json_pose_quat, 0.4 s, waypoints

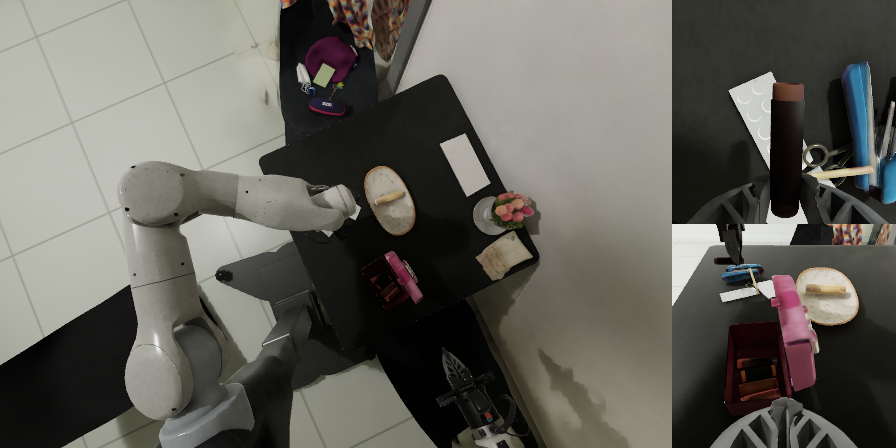R 455 -98 206, 0 87 -50, 100 0 0, 0. L 354 345 90, 3 0 -100, 1 100 0, 14. Camera 316 275 940, 4 6 -100, 91 -42 1
{"right": {"position": [0.455, -0.098, 0.206], "rotation": [0.354, -0.613, -0.612, -0.353], "gripper": 0.000}, "left": {"position": [0.354, 0.345, 0.090], "rotation": [0.017, 0.006, 1.000, 0.002], "gripper": 0.014}}

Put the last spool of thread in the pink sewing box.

{"right": {"rotation": [0.354, -0.612, -0.613, -0.354]}, "left": {"position": [0.389, 0.187, 0.109], "rotation": [0.091, -0.015, 0.996, 0.011], "gripper": 0.000}}
